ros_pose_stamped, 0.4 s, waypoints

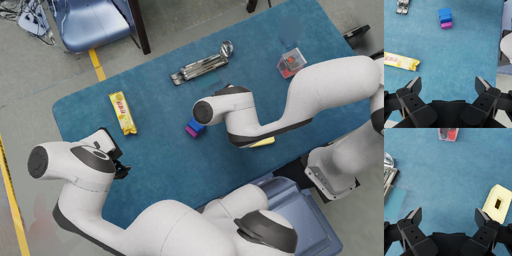R 352 26 177, 17 -52 -84, -97 -23 -6, 85. L 315 474 335, 7 -36 -93, -99 -17 0, 85. Camera 52 346 1253, 26 -12 -96, -44 -90 0
right_pose: {position: {x: 0.3523, y: 0.0259, z: 0.1766}, orientation: {x: 0.747, y: -0.601, z: 0.239, w: 0.154}}
right_gripper: {position: 0.0850}
left_pose: {position: {x: 0.3152, y: 0.4741, z: 0.3349}, orientation: {x: 0.751, y: -0.633, z: 0.145, w: 0.120}}
left_gripper: {position: 0.0849}

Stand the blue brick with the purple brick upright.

right_pose: {position: {x: 0.3653, y: 0.1871, z: 0.0956}, orientation: {x: 0.737, y: -0.516, z: 0.361, w: 0.246}}
left_pose: {position: {x: 0.3156, y: 0.4748, z: 0.3342}, orientation: {x: 0.749, y: -0.634, z: 0.144, w: 0.125}}
